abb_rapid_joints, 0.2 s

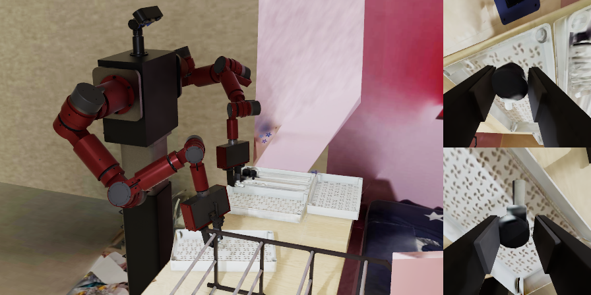R joints 141 -80 65 78 25 -110 -131, 466 -446 74, 20 2 -98, -43 -90 -10, 34. L joints -19 115 55 -51 28 -52 -30, 389 -10 72, 9 -14 -99, 34 93 -10, 33. Camera 938 -1681 851, -32 88 -34, 94 34 0
T_ROB_R: MoveAbsJ [141.2,-80.3,65.4,77.8,25.2,-110.3,-131.1], vmax, fine, tool0;
T_ROB_R: g_MoveTo 34.5;
T_ROB_L: MoveAbsJ [-19.1,115.4,54.8,-50.8,27.5,-52.1,-29.5], vmax, fine, tool0;
T_ROB_L: g_MoveTo 32.8;

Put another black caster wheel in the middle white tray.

T_ROB_R: MoveAbsJ [140.3,-80.3,65.1,77.0,24.9,-108.8,-131.4], vmax, fine, tool0;
T_ROB_R: g_MoveTo 29.3;
T_ROB_L: MoveAbsJ [-17.8,115.7,55.6,-50.0,27.6,-51.7,-29.2], vmax, fine, tool0;
T_ROB_L: g_MoveTo 26.5;
